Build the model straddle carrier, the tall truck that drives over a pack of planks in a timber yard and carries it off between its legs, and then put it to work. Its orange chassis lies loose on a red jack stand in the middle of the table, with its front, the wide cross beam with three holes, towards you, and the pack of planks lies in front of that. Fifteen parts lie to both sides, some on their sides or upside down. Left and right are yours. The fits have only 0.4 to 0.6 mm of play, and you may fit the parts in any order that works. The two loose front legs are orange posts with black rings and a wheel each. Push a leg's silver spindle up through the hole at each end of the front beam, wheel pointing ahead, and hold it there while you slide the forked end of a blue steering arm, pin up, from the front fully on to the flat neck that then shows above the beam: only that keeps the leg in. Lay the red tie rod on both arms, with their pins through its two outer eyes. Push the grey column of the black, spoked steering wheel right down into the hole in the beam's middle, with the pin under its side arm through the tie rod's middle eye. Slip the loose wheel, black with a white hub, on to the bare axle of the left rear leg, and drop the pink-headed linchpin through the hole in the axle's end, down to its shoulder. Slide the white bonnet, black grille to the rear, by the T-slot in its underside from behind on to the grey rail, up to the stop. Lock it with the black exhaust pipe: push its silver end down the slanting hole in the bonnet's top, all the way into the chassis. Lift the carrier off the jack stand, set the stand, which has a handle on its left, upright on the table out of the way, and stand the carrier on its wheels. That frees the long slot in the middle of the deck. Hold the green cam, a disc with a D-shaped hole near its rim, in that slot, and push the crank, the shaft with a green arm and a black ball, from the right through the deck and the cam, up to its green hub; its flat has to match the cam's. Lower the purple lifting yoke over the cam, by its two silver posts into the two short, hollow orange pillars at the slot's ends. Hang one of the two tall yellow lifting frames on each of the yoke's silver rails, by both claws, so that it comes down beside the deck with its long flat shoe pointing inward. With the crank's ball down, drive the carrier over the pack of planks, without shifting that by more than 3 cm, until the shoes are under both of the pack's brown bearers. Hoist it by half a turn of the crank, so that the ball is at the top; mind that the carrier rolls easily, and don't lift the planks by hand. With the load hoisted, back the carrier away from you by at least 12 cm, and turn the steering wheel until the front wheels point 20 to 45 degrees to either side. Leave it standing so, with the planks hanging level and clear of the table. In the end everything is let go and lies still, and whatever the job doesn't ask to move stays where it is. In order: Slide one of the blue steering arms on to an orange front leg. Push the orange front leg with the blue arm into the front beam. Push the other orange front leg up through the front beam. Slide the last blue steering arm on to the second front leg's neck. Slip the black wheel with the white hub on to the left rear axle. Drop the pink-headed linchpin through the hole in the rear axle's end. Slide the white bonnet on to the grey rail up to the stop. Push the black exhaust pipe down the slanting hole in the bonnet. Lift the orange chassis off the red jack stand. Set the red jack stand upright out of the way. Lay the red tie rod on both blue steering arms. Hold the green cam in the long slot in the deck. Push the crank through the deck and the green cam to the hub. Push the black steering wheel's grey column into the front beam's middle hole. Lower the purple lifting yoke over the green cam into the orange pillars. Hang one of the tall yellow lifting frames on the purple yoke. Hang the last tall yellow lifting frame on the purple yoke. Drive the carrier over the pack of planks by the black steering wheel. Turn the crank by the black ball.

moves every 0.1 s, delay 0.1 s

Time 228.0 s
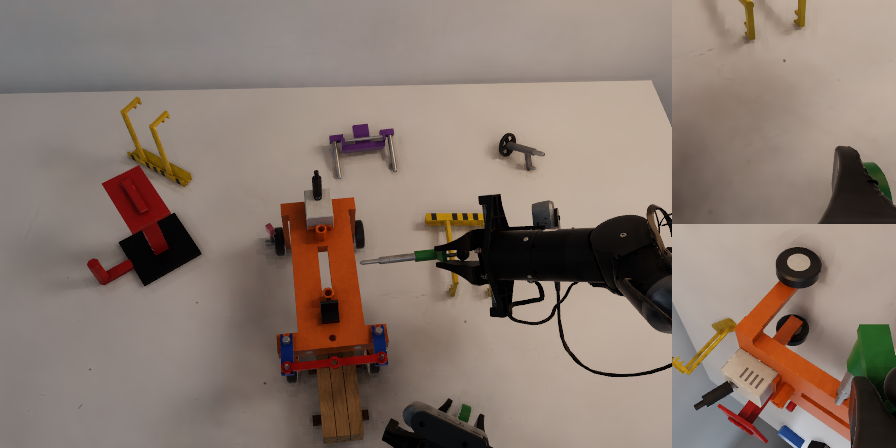C557 R532671347433564536510557418014 L537687302542549576589496454033

R502508499496502500490 L498512497501496503500
R502508499496502500490 L498511497501496503500
R502507500497501500490 L498509498501497503500
R502506500 L497506499502498502500
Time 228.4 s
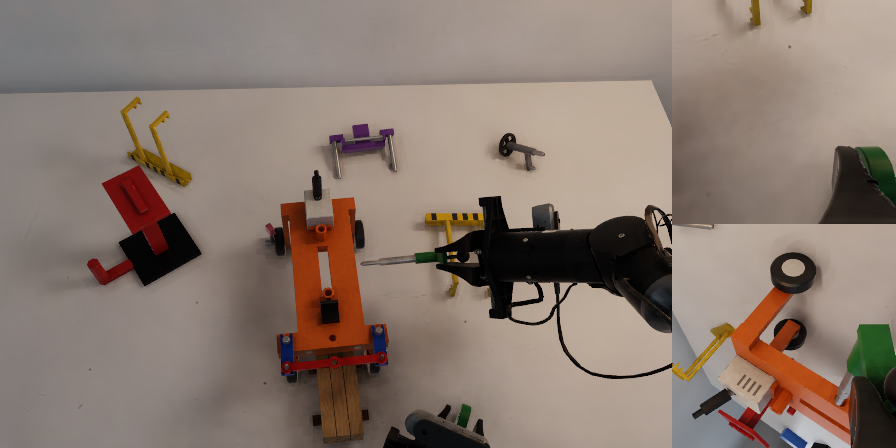C557 R533672347433565536509555417014 L537690302539550578590497457033

R502504500 L498504499
R502503500 L498504499
R501503499 L498504499
R501503499 L498503499
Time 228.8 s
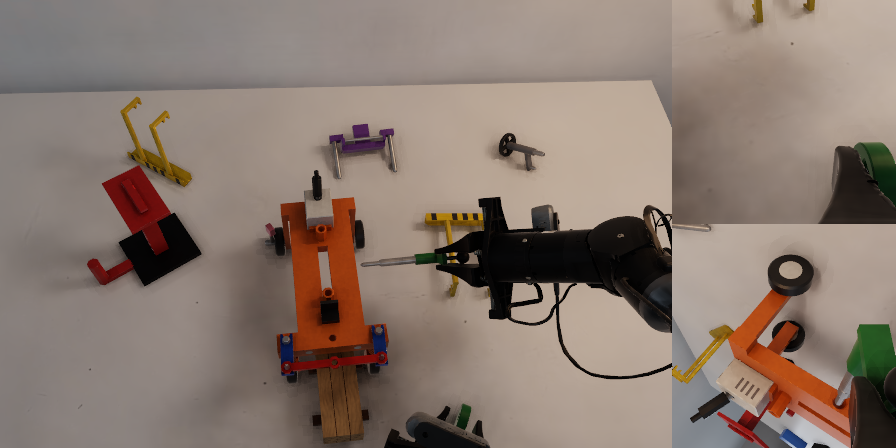C557 R533673347433565536509554416014 L537691301538550578591498458033

R501503500 L498502500
R501502500
hold
hold
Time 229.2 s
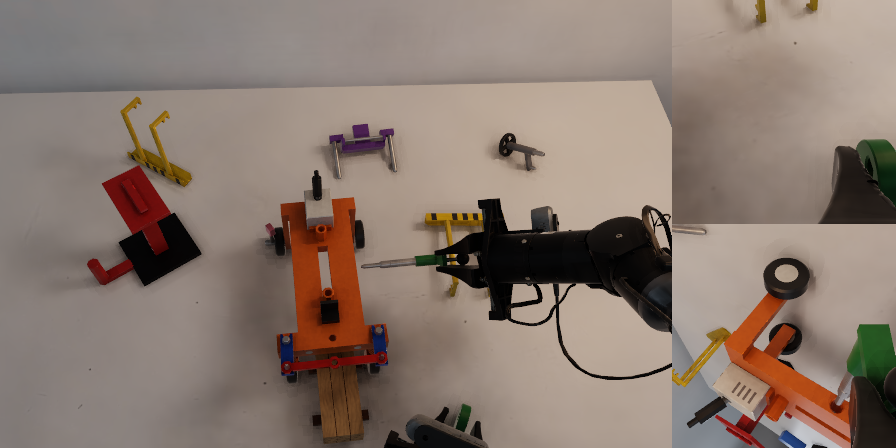C557 R533674347433566535509553416014 L537691301537549579591499458033

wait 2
R502504497496502501490
R504510494492504501490
R507516489487506502490
R508521485483507502490
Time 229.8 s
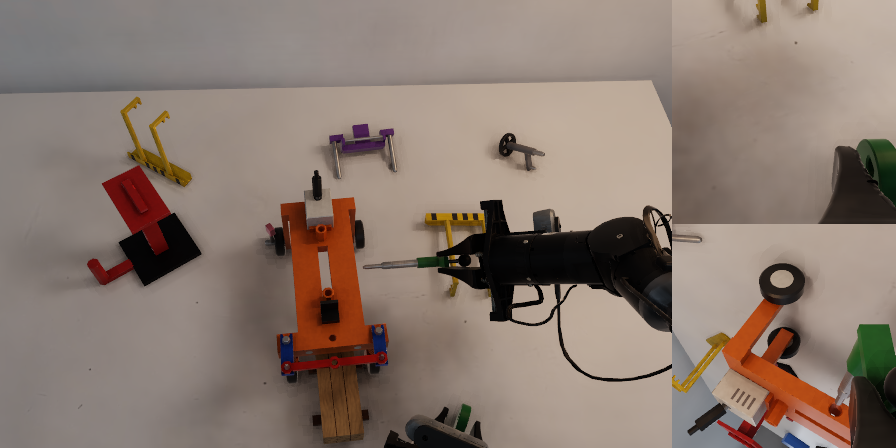C557 R534675346434567534506550413014 L537691301537549579591499458033

R509524482480508502490
R510525481478509502490
R511524480478510502490
R511524479478510502490
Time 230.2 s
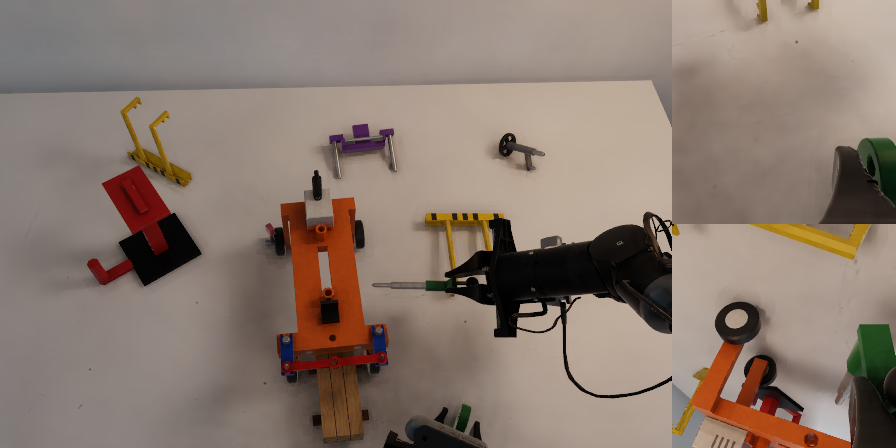C557 R537682341436572526496531405014 L536691301537549579591500458033

R510521480479509501490
R509519481481509501490
R505512486487506501490
R504511488490504500490
